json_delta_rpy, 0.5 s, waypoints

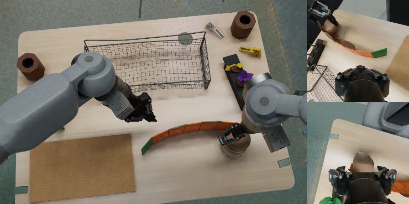R 317 -218 76, -1 0 -100, -27 96 1, 102. L 396 9 63, -15 -48 -86, -49 79 -36, 0. Camera 100 46 1077, 33 -4 -94, -11 -99 0

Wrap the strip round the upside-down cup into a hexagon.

{"right": {"position": {"x": 0.0, "y": 2.6, "z": 1.6}, "rotation": {"roll": -0.3, "pitch": -0.5, "yaw": 34.5}}, "left": {"position": {"x": 0.0, "y": 0.0, "z": 0.1}}}
